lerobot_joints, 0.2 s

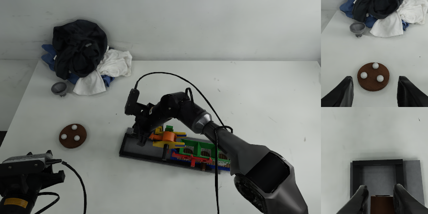R joints 39 125 -110 26 54 -51, 377 106 126, 11 53 -84, 98 -19 1, 20. L joints 7 31 -28 -1 25 0, 233 319 256, 91 13 -40, 12 -99 -4, 38. Camera 18 25 774, 57 0 -82, 0 -100 0
{"right_j1.pos": 38.8, "right_j2.pos": 125.5, "right_j3.pos": -110.1, "right_j4.pos": 25.7, "right_j5.pos": 54.2, "right_j6.pos": -51.5, "right_grip.pos": 20, "left_j1.pos": 7.3, "left_j2.pos": 31.0, "left_j3.pos": -28.5, "left_j4.pos": -0.9, "left_j5.pos": 25.5, "left_j6.pos": 0.4, "left_grip.pos": 38}

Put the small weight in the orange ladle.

{"right_j1.pos": 38.7, "right_j2.pos": 124.9, "right_j3.pos": -108.8, "right_j4.pos": 26.0, "right_j5.pos": 53.8, "right_j6.pos": -51.8, "right_grip.pos": 9, "left_j1.pos": 7.3, "left_j2.pos": 31.0, "left_j3.pos": -28.5, "left_j4.pos": -0.9, "left_j5.pos": 25.5, "left_j6.pos": 0.4, "left_grip.pos": 39}
